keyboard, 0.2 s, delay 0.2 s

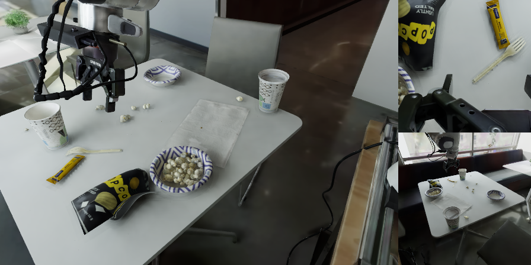R -251 325 519, -22 94 -28, -79 0 61, 87. Camera 482, -2 62 78, 100 3 0

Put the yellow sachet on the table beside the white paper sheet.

> a15 f12 s8
